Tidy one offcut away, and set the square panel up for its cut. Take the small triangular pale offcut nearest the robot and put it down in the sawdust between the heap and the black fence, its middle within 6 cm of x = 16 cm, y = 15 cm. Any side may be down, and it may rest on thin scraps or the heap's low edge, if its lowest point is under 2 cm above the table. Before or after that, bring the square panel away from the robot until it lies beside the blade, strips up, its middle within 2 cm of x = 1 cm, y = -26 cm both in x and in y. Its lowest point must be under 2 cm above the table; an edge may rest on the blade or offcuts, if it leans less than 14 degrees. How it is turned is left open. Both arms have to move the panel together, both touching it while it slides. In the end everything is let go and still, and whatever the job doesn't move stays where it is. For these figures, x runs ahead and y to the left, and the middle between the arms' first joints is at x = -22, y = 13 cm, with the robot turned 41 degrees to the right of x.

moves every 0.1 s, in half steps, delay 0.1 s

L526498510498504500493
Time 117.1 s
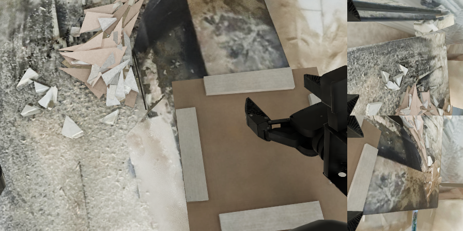C572 R541661318466558574591502540108e605645209 L412665286503561579600498498108e445650170

L555498521494506501494
L571494529493508503484
L575494532496510501486
L575496532494512501490
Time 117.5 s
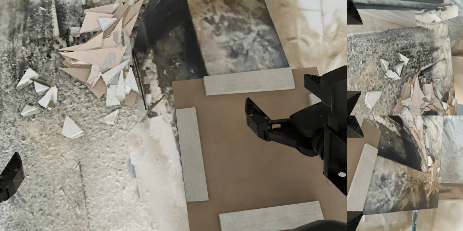C572 R541661318466558574591502540108e605645209 L421666289505565576600498495098e442651174

L548498521496508501500
L548496521498506501488
L559506522500508502489
L549502518496506499491
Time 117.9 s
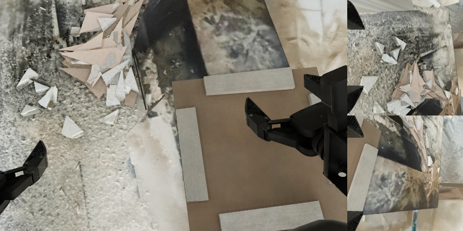C572 R541661318466558574591502540108e605645209 L432666293508567574599499490087e441653180

L547502517492504500500
L542504516490504500500e577528573
L571510523488508499489e580524580
L585512530487510501489e576520579
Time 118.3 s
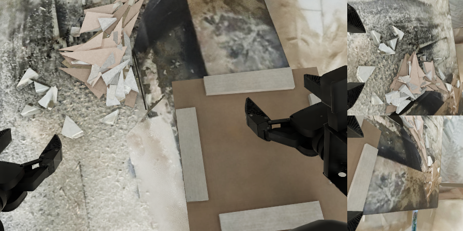C572 R541661318466558574591502540108e605645209 L437667296509568573599500488080e448656186

L606514537489514502491e571514574
L587510530494512501500e554508551
L566510524496510499500
L541510518496504501500
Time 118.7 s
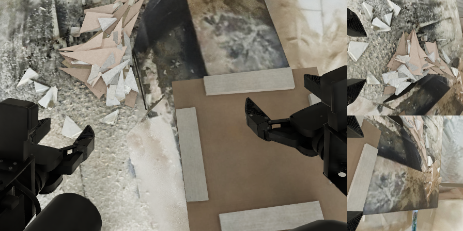C572 R541661318466558574591502540108e605645209 L452670301513573568598500482070e458658197

L547510519496506501500
L538508515496506501500e533500516
L525506508e531500507
L519506506
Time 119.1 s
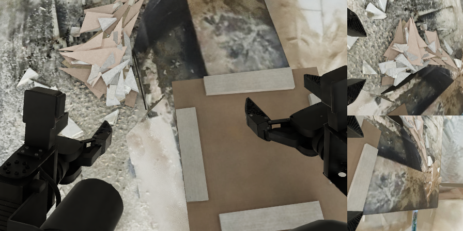C572 R541661318466558574591502540108e605645209 L459671303514575565598500479070e462658201

L515508506
L519506506498502500500
L517504506
L515502508500502500500
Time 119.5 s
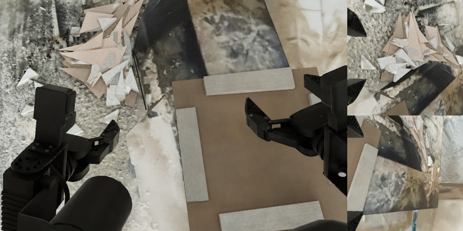C572 R541661318466558574591502540108e605645209 L462673304514575564598500478070e463658202

L513502505
L511502505498502500500
L513502505
L509502504
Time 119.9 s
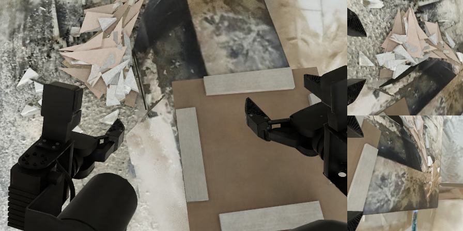C572 R541661318466558574591502540108e605645209 L464674305515576563597500477070e463658203

L506500501
hold
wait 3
L504520509500502500493
L504544517500506500493
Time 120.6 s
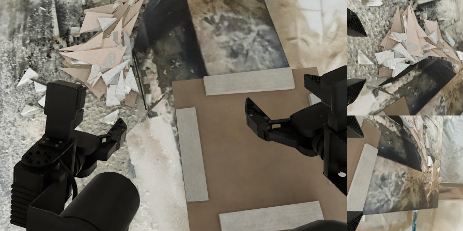C572 R541661318466558574591502540108e605645209 L465675306516576563597500476070e463658203

L499548514500504500492
L496546509500500500495
L497536505
L496528501
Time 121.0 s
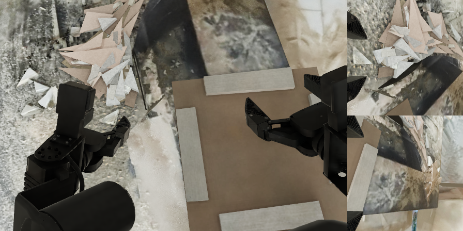C572 R541661318466558574591502540108e605645209 L466683309518575563596500473062e464658199

L496514501500500502460
L498506500500500502460
L498502500500500500460
L498502500500500500466
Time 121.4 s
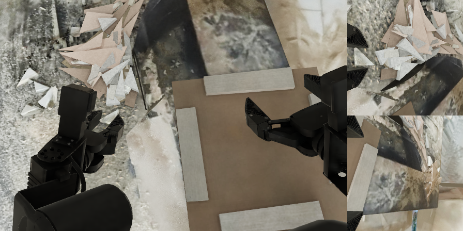C572 R541661318466558574591502540108e605645209 L466686309517576563596500474031e464658198

L498502500500500500472
L498502500498500500472
L498502500498500500472
L498488500
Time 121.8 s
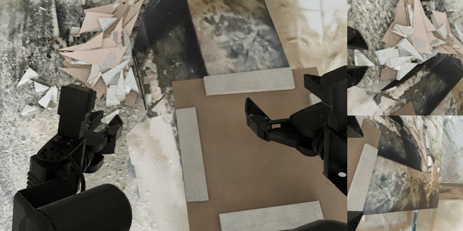C572 R541661318466558574591502540108e605645209 L465686309517576563596500474028e463658198

L500476500
L501456502
L501442504
L503460507
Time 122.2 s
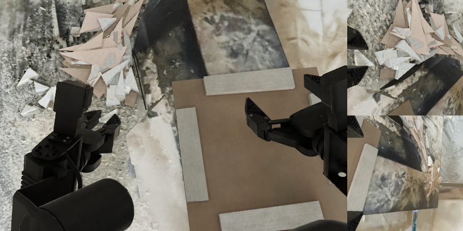C572 R541661318466558574591502540108e605645209 L465680309517577562597500474028e460658202

L507490506
hold
L501498502
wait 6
L485496476500512500490
L470494452500526500490
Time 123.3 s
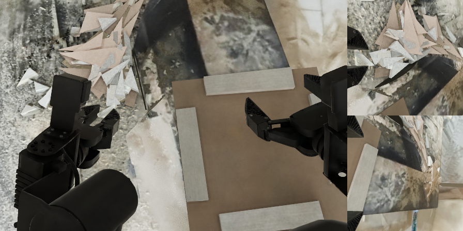C572 R541661318466558574591502540108e605645209 L466677309519576562596499471028e459658203

L448494439501530502490
L449494437501530502490
L459498456500520502490
L459500456499520504490
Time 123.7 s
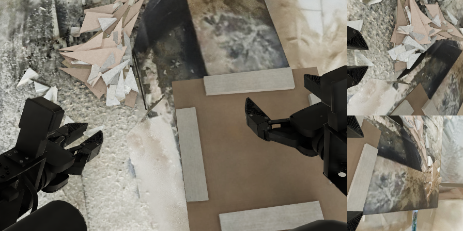C572 R541661318466558574591502540108e605645209 L459676298532576557588499452028e448656192

L461496446501528502490
L461498456501518502490
L459502456500518502490e446474451
L459502445500530502490e435464444
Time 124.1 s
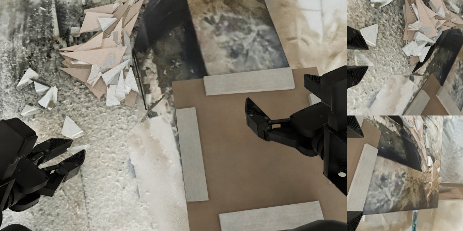C572 R541661318466558574591502540108e605645209 L454675289542575551578499438028e442654182

L455502457499520506490
L459508456499518504490
L461508446500528502490
L461510456498518501490e461468462
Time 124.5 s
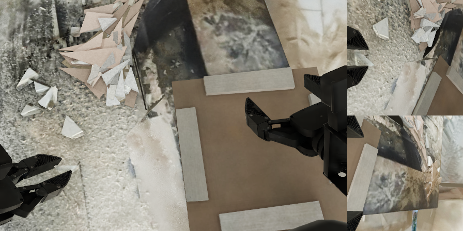C572 R541661318466558574591502540108e605645209 L448675280550575543565500424028e434648173

L464514461500518502490e457464465
L467518457500524502490
L462522458497520503490
L479512477500510502490
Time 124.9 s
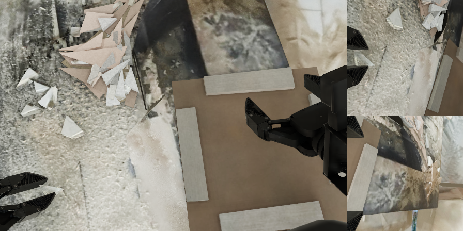C572 R541661318466558574591502540108e605645209 L441678271556575534552500415028e427642167

L487514485e478476481
L489518485e478474479
L486522480
L491518486
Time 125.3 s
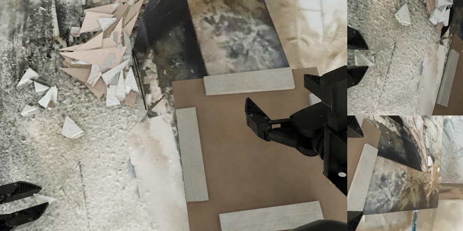C572 R541661318466558574591502540108e605645209 L439681268557575533550500413028e424639164

L492512490
L495510495
L497510497e491490494
L499512498e489490495
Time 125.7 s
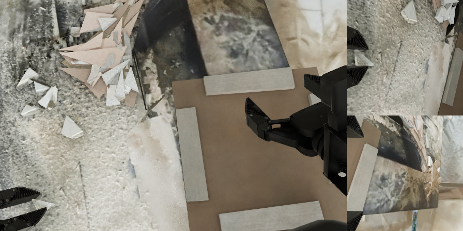C572 R541661318466558574591502540108e605645209 L437683266557575533550500413028e424638162

L499514494
L501512496
L500508498
L502504499500500500526
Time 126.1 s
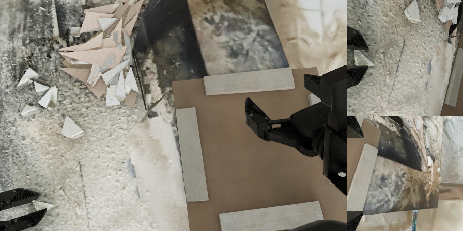C572 R541661318466558574591502540108e605645209 L437685266557575533550500413028e424637161

L502502499500500500526
L502502499498500500523
L502502499500502500510
hold
